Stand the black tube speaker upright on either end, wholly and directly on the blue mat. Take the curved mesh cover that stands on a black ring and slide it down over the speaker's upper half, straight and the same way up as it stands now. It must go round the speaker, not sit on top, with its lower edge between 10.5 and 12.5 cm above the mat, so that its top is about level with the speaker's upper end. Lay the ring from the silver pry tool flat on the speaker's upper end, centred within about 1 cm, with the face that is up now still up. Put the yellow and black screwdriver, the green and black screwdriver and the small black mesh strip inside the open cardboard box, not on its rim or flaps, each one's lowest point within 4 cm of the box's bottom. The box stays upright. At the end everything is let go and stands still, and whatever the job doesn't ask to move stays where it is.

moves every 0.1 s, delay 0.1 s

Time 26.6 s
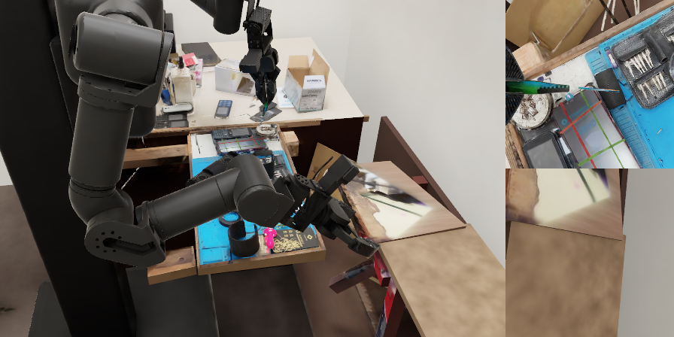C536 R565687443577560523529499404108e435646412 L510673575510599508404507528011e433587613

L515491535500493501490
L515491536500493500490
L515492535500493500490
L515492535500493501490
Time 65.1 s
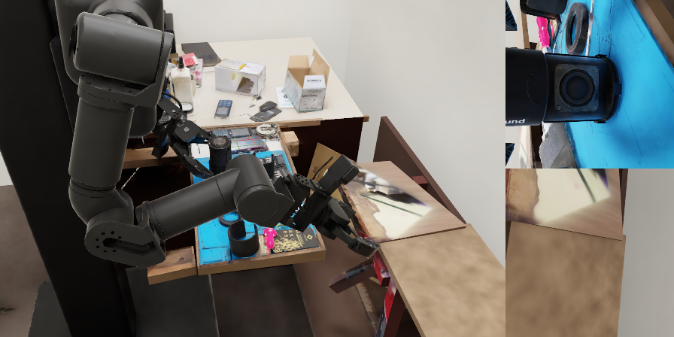C536 R565687443577560523529499404108e435646412 L480689504576550459547500588090e406610600

hold
L495493503
L490486506
L483477508
L478472510
L475468511
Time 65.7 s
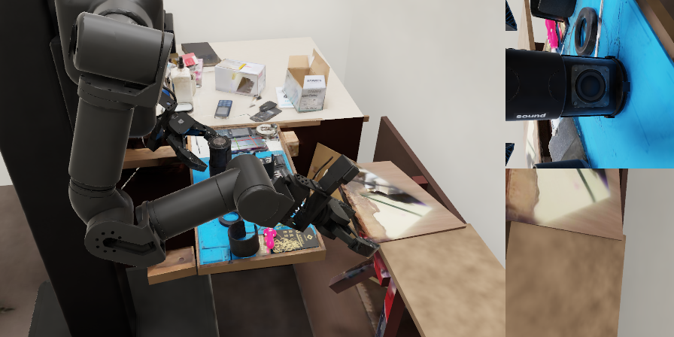C536 R565687443577560523529499404108e435646412 L475681508577550459547500588090e407603604

L474467512
L483480507
L493494501
hold
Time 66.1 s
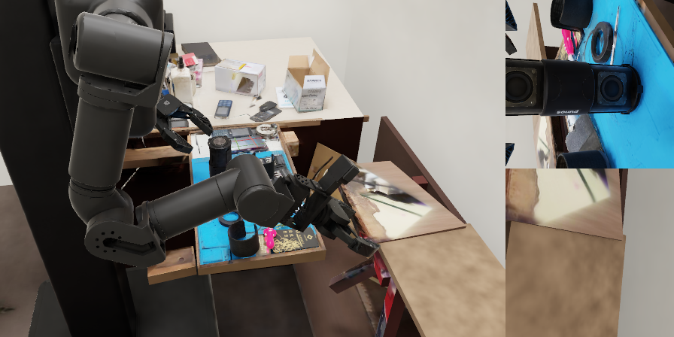C536 R565687443577560523529499404108e435646412 L468673511576550459548500588090e409594608

hold
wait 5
R492497511499495501480 L500499511
R484494521498489502480 L500498521
R480492528497486501483e503493472 L500499530
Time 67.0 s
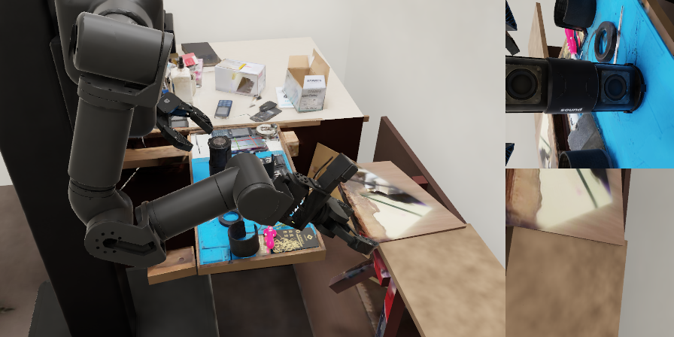C536 R562686447574562527536499407096e435645409 L468671514576550458547501588090e411590610

R479493528497486501492e505492471 L501499533
R478494527497486502500 L501499535
R478493528497486502500 L501499535
R479493529497486502500 L500498534
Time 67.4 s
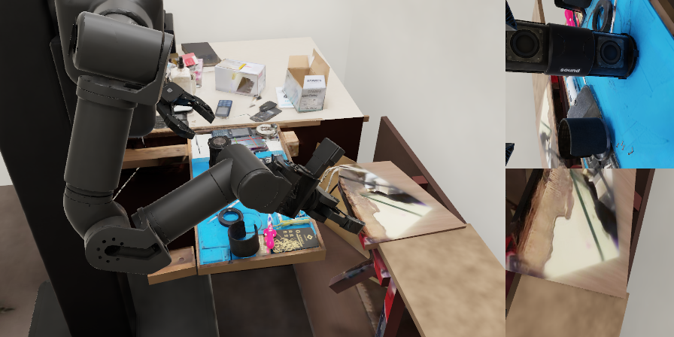C536 R554684458566565538553496415088e437643401 L469670527576549459547501588090e417580613

R479493530497486502500 L500498534
R480493530497486501500 L499499534
R479493530497485501500 L499499535
R479495529497485502500 L500499534
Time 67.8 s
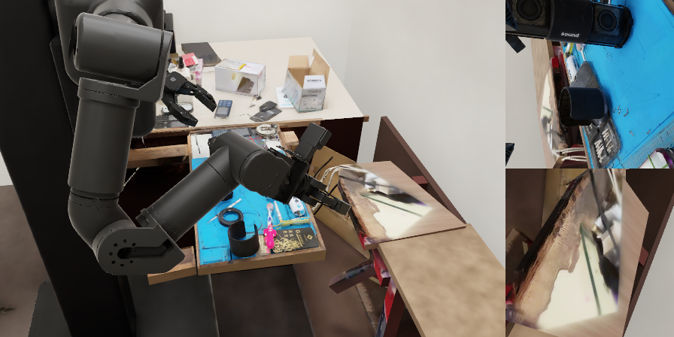C536 R545682470556568547568494427088e442641396 L469669540576549459547501588090e423571614

R480495529497486502500 L500499534
R480495530498486501500 L500498534
R479495530498485501500 L500498535
R478497529497485502500 L500499522
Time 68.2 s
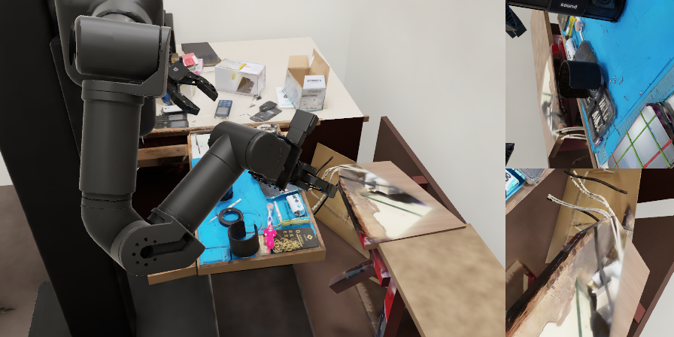C536 R537681481544572555581494442088e450639393 L469667554576549459547501588090e426566614

R479497529497486502500 L499501508
R479497529497486501500
R479497529497485501500
R479498529497485501500
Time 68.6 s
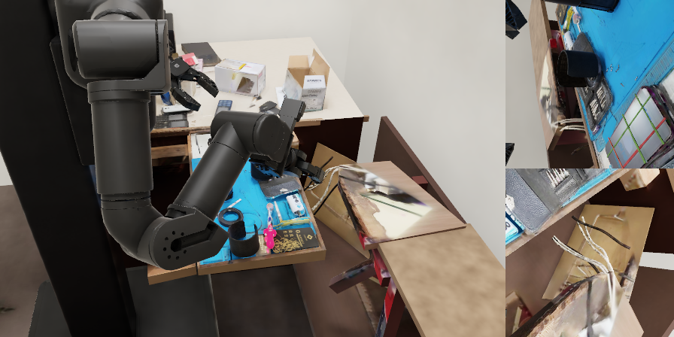C536 R528680492530575559591495460088e460638393 L469667556576550459547500588090e427565613

R480499529497485502500
R480501528497486502500
R481501528497486501500
R479502529497486501500
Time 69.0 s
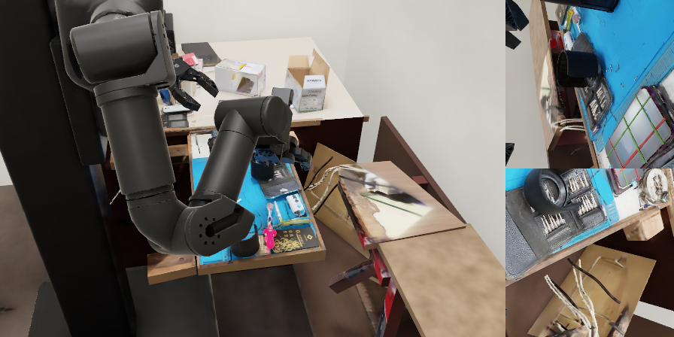C536 R519680503516578560598496479088e471636397 L469667556576550459547500588090e427565613

R480502528497486502500
R488501517499491501500e521493508
R491501515499492500500
R490503515497492500500
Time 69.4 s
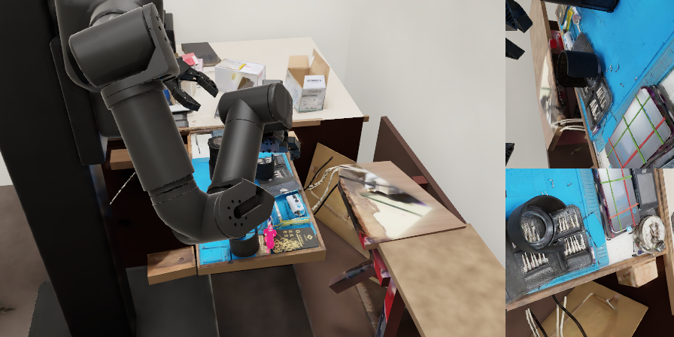C536 R513681511506580560600498493088e480635401 L469668556576550459547500588090e427565613

R487502518498491501500
R493500511499495501500
R495501507499496500500
R493501509499495500500
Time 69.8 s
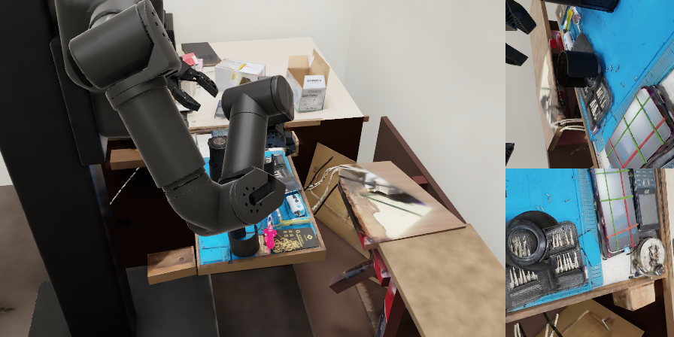C536 R509682516500581558600499502088e485633405 L469668556576550459547500588090e427565613

R493502509499495501500
R495501508499497501500
R496501506500497500500
R495501506500497500500
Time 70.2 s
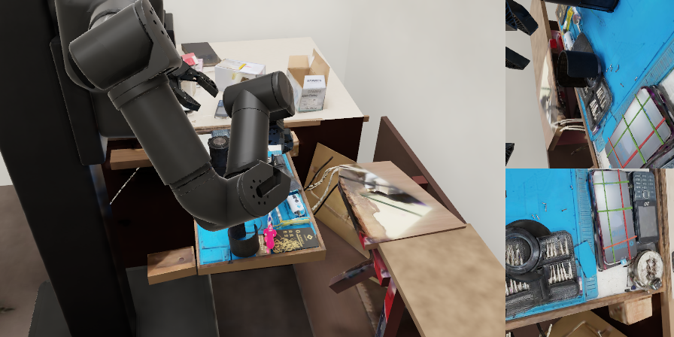C536 R507682520496581558600500507088e488632407 L469668556576550459547500588090e427565613

R496501504499497500500
R496501505
R497501505499498500500
R498501502e507495501
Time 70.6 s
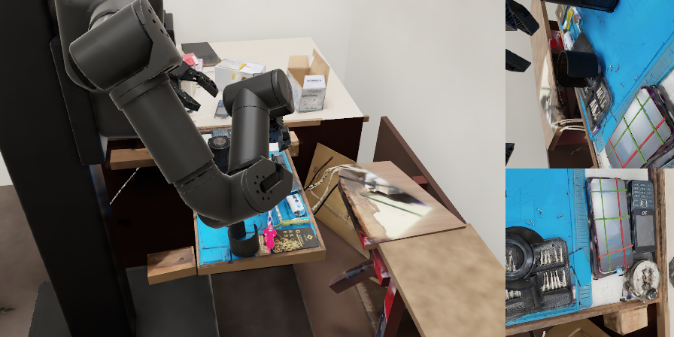C536 R505682521494582557599500511088e489632409 L469668556576550459547500588090e427565613

Re506495499
R502500499
hold
hold
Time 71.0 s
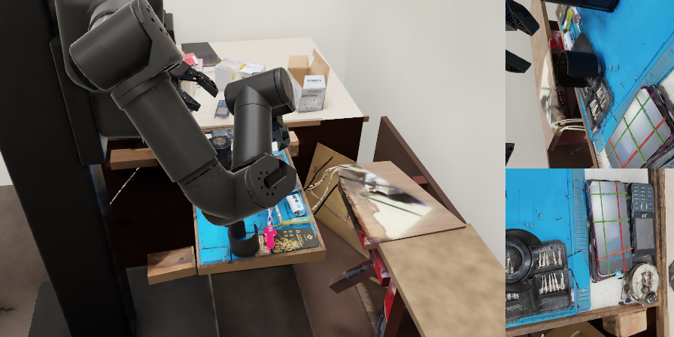C536 R505682521494582557599500511088e490631409 L469668556576550459547500588090e427565613

hold
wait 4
R501511505500503500500
R502521510500506500500
R497530513500504501500
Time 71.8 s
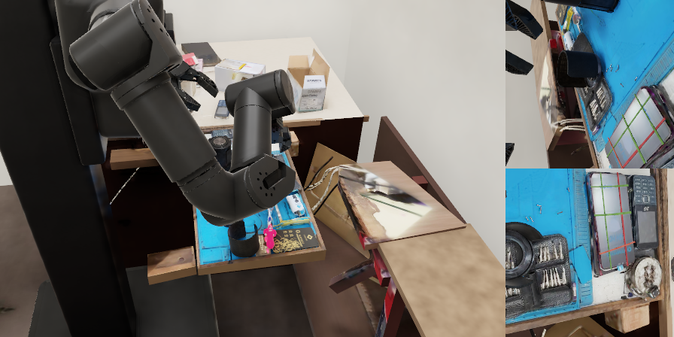C536 R507686523497582557600499507088e489632410 L469668556576550459547500588090e427565613

R495532514501502501500
R497530511
R496526509
R497520508
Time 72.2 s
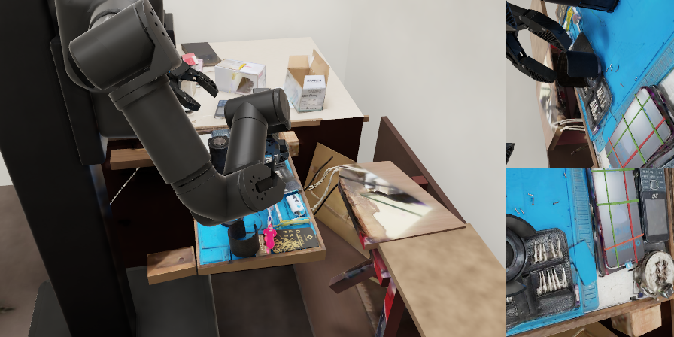C536 R506697528498582558600499505088e485636414 L469668556576550459547500588090e427565613

R497516506
R498509504
R499505503
R499501502500500500494
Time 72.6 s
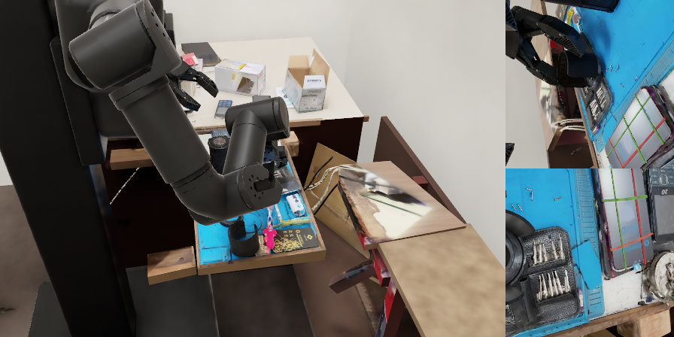C536 R506702529497582557600500505088e484636415 L469668556576550459547500588090e427565613

R498500501500500501494
R499500501500500500488
R499500502500500500488
R499500501500500500488
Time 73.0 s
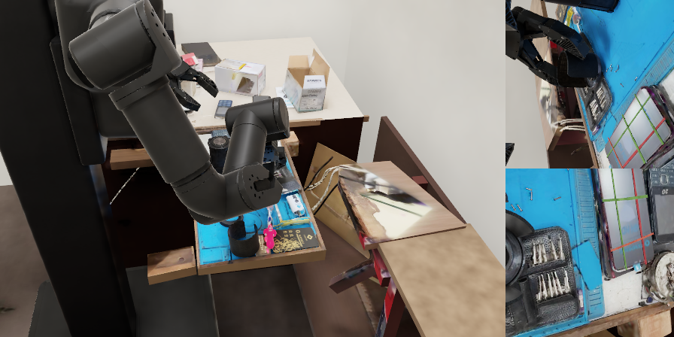C536 R506702529497582557600500505077e484637416 L469668556576550459547500588090e427565613

R499500500500500500488
R499500500500500500488
R500500500500500500488
R500500500500500500488
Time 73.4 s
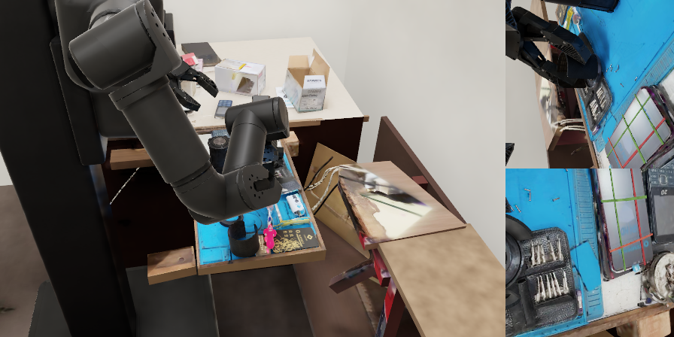C536 R505702529497582557600500505066e484637416 L469668556576550459547500588090e427565613

R500500500500500500494
R500500500500500500494
R500488500500500500494
R500476500500500500504
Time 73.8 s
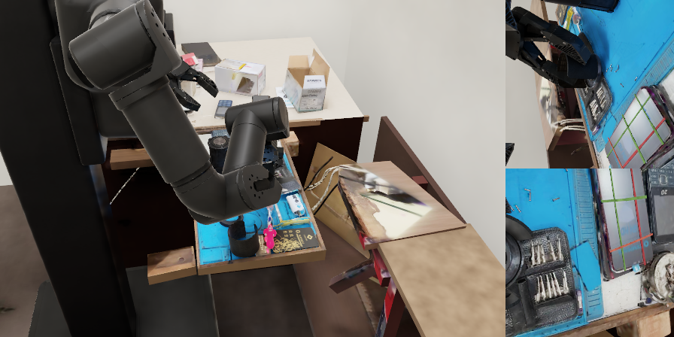C536 R505701529497583556600500505066e485636416 L469668556576550459547500588090e427565613

R502461502
R503454503
R503468504
R503486504
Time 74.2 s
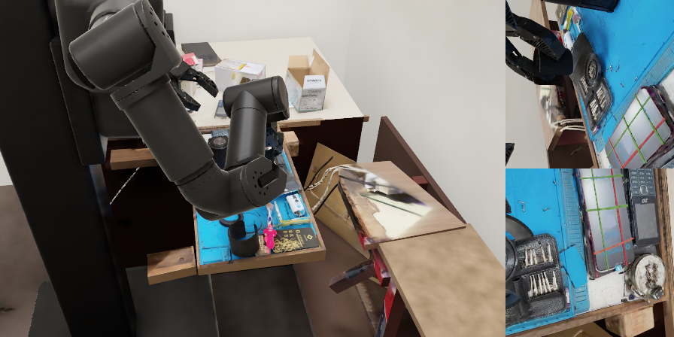C536 R505687529498582557600500505066e487635417 L469668556576550459547500588090e427565613

R501498500
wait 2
R495484496500495500500
R489470492500491500500
R486455489500487499500
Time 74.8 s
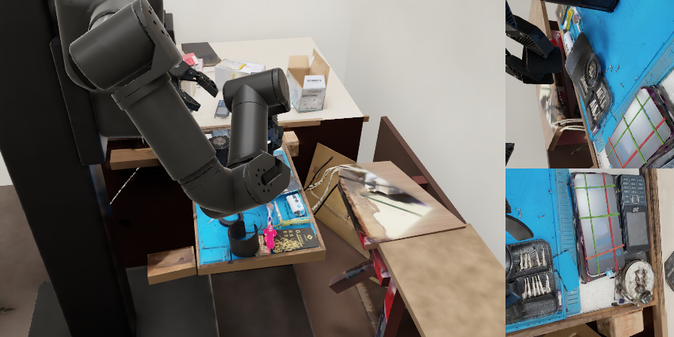C536 R503682528493582557599501511066e491632416 L469668556576550459547500588090e427565613

R482448487500484499500
R483446486501483498500
R483450484501483498500
R483465484501484498500
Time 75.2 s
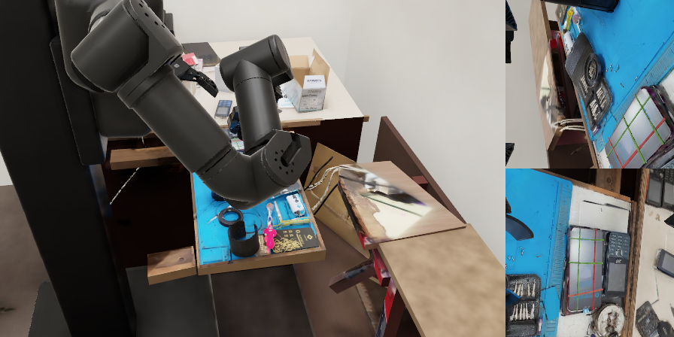C536 R493662522479582553594502534066e501622412 L469668556576550459547500588090e427565613

R484476485501484498500
R480490483499482499500e518467482
R481495484499481499500e516467483
R484501483499482499500
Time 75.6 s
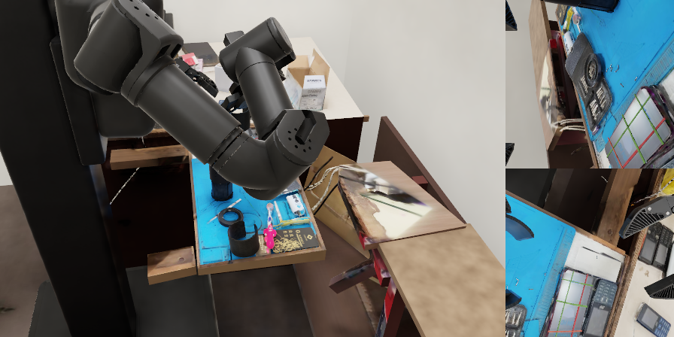C536 R484655516466581547582501557066e507611406 L469668556576550459547500588090e427565613

R486504485499485499500
R487505487499488499500
R494503493500494499500
R495503494500495500500
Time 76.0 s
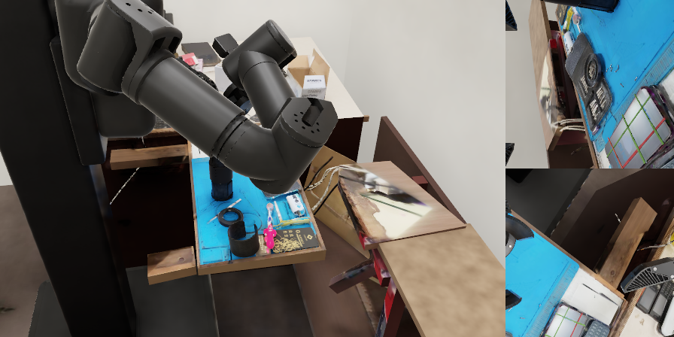C536 R480656511460582541572500570066e510605403 L469668556576550459547500588090e427565613

R492502493500494500500
R493503493499494500500
R494503494499494500500
R495502495500495500500
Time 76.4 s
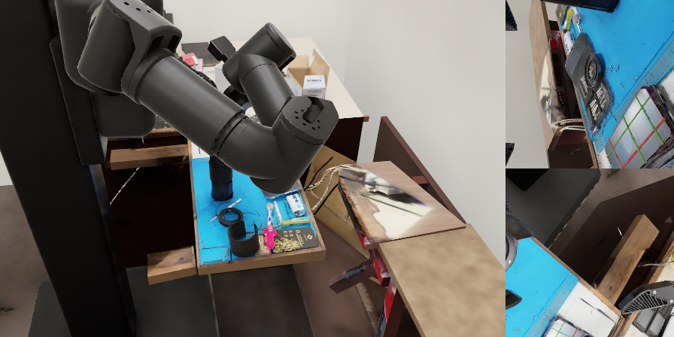C536 R476657509456582537565500576066e510603401 L469668556576550459547500588090e427565613

R495502495500495500500
R495502495500495500500
R497502496
R499502498
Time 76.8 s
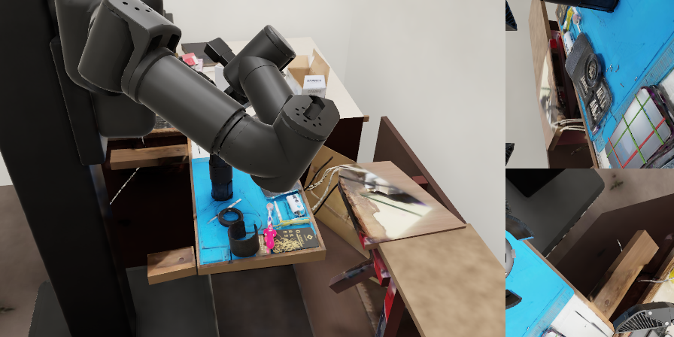C536 R475657508454582535561500580066e510603401 L469668556576550459547500588090e427565613

hold
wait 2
R501504500
R502507500
R502509500
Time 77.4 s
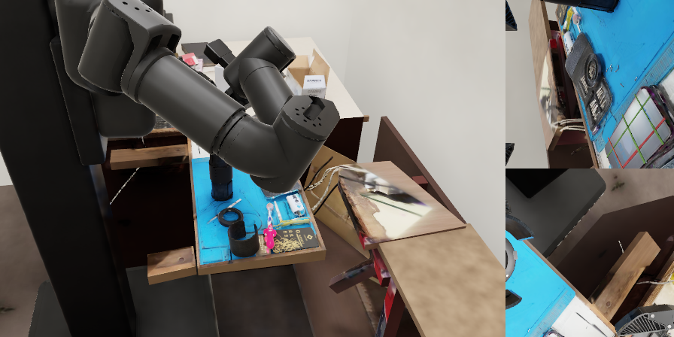C536 R475658508454582535560500580066e510603401 L469668556576550459548500588090e427565613

R500510499
R500507499
R500506499
R501507500
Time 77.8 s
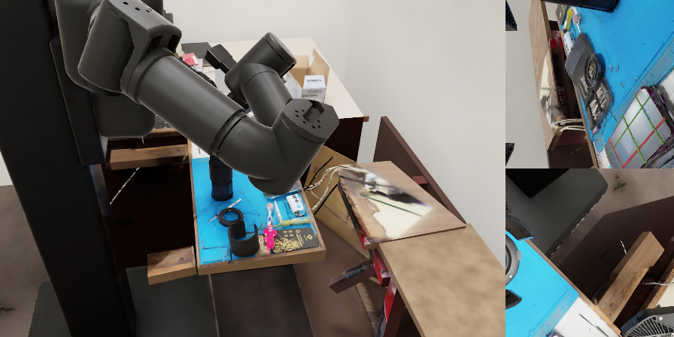C536 R475661508454582535560500580066e509603400 L469668556576550459548500588090e427565613

R500506500
R500506500
R500507500
R499506500
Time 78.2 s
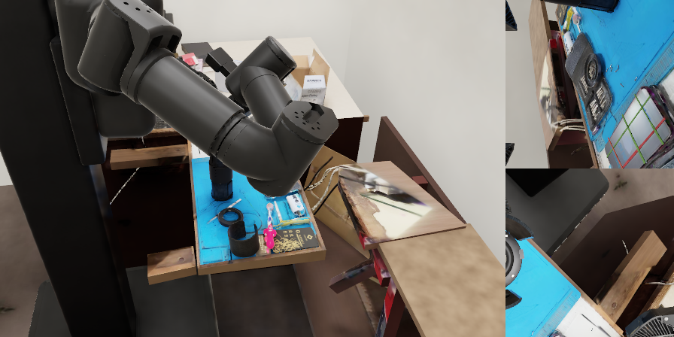C536 R475663508454582535560500580066e509604400 L469668556576550459548500588090e427565613

R499503500
hold
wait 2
R500508500
R500514500
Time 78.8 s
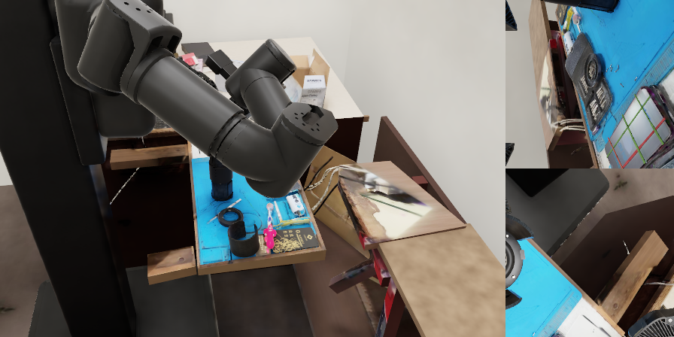C536 R475665508455582535560499580066e508605400 L469668556576550459548500588090e427565613

R499520499
R499521499
R499520499
R499517499
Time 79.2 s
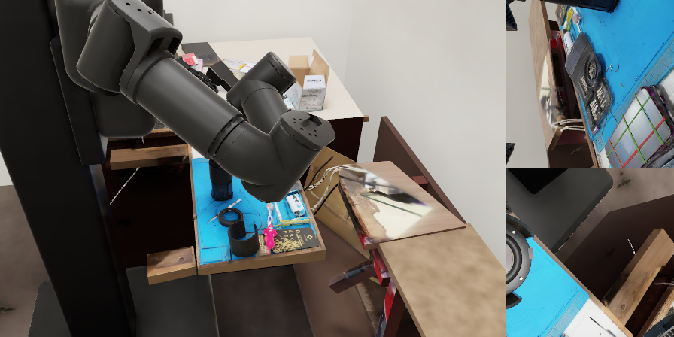C536 R475672508455582535561500580066e507607400 L469668556576550459548500588090e427565613

R499513499
R499511500
R499507500
R499505500
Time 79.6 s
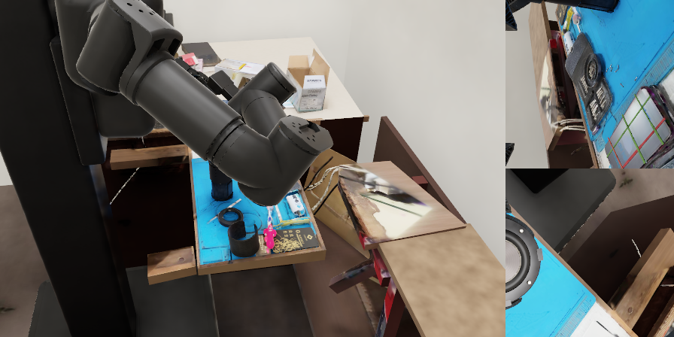C536 R475677507454582535561500580066e506608400 L469668556576550459548500588090e427565613

R499502500500500500520
R499501500500500500520
R499500500500500500517
R499500500500500500507
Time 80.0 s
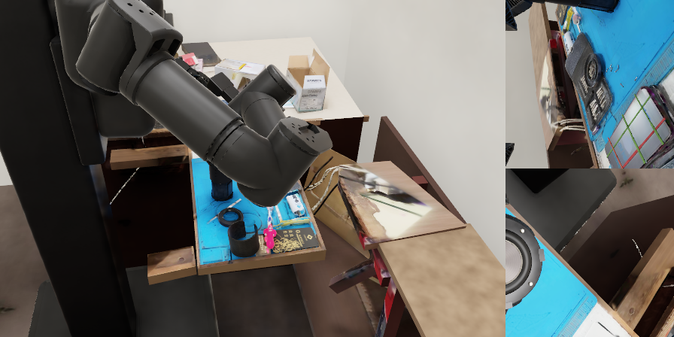C536 R475677507454582535561500579084e506609400 L469668556576550459548500588090e427565613

hold
hold
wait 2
R502486499
R504473498
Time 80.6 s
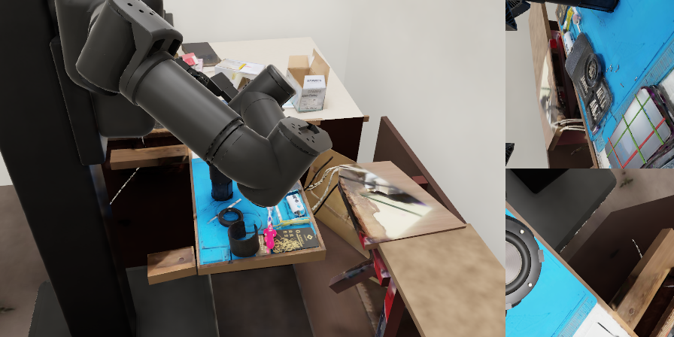C536 R474676507454582534561501580086e507607400 L469668556576550459548500588090e427565613

R509455498
R511446496
R509463499
R507486501
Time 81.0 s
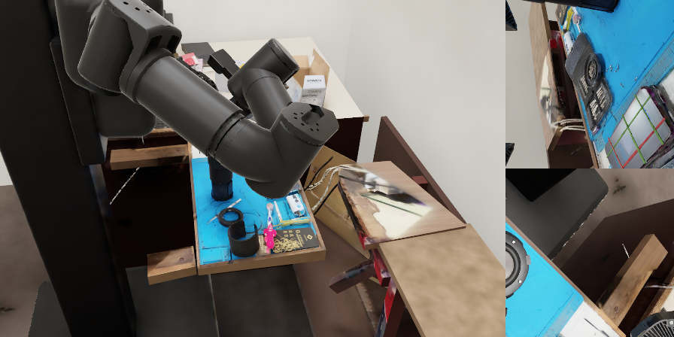C536 R477660506454582535561500580086e509603398 L469668556576550459548500588090e427565613

R502499499
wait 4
R508508492499499499500
R515518484498498497500
R520526478497499497500
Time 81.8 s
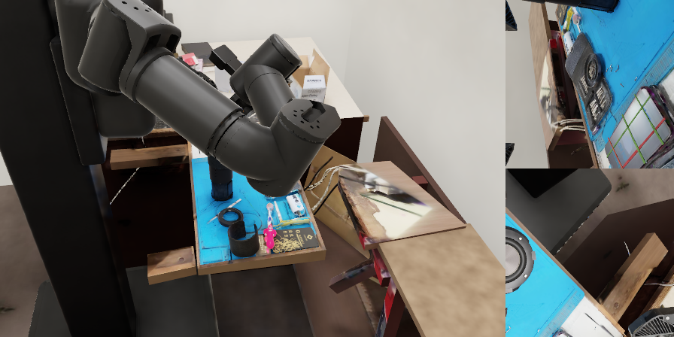C536 R480662503456583534559499581086e508601396 L469668556576550459548500588090e427565613

R518526476497498497500
R515528476496498497500
R512529476496498497500
R508530476497498497500
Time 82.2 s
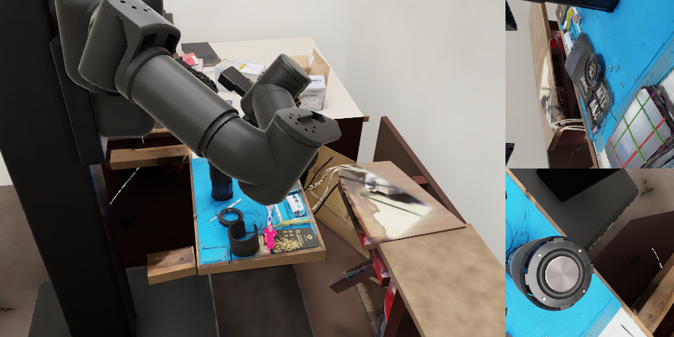C536 R486672494459586529556499583086e506600390 L469668556576550459548500588090e427565613

R505531475497498497500
R499530478497498498500
R497526482497499498500
R496521485
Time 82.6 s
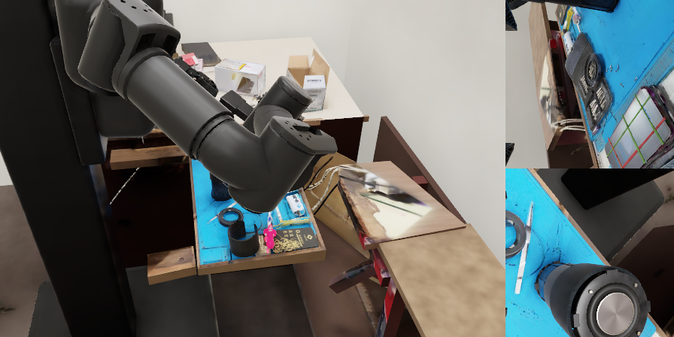C536 R488683486462589525554499584086e503601387 L469668556576550459548500588090e427565613

R496513491
R497511493499499499500
R498511494
R497511493
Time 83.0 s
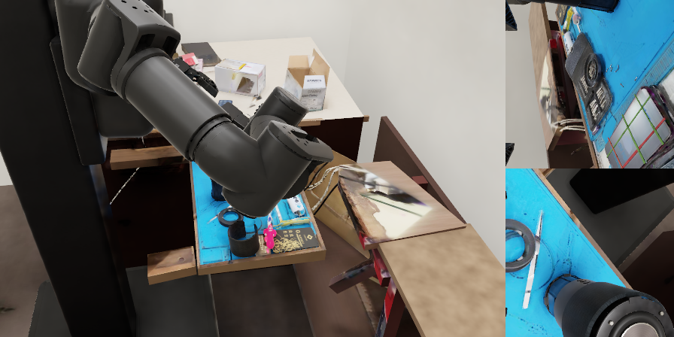C536 R487687483463590524553499585086e502601385 L469668556576550459548500588090e427565613

R498510493499500500500
R497509494
R497508495499500499500
R498508494
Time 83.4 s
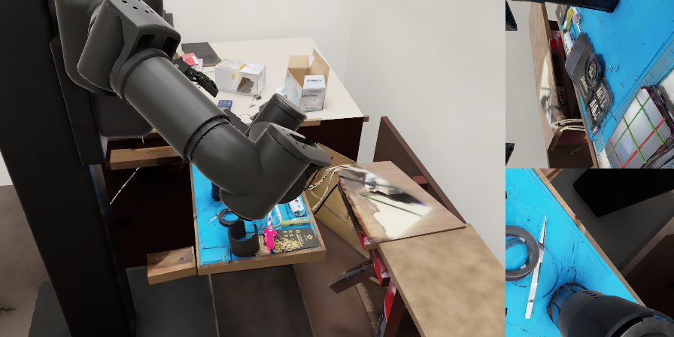C536 R487691481464590523553500585086e501602385 L469668556576550459548500588090e427565613

R497507495
R498505497
R499504498
R499502499
